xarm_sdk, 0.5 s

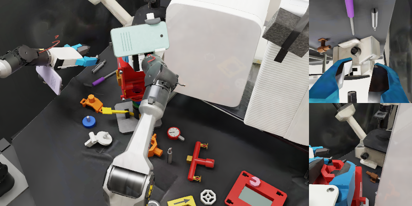R 485 30 337, 62 67 -42, 73 -68 0, 43. L 541 273 144, 81 -14 -57, 21 97 6, 38. Camera -191 -482 1119, 53 34 -78, 54 -84 0
right.set_servo_cartesian([484.8, 30.0, 336.6, 179.5, -65.4, 47.7])
right.set_gripper_position(271)
left.set_servo_cartesian([541.2, 272.7, 143.6, 174.1, 54.9, 162.8])
left.set_gripper_position(242)

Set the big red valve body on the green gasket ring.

right.set_servo_cartesian([488.4, 26.8, 341.9, 177.2, -68.8, 49.3])
right.set_gripper_position(0)
left.set_servo_cartesian([541.2, 272.7, 143.5, 174.2, 54.8, 162.9])
left.set_gripper_position(245)
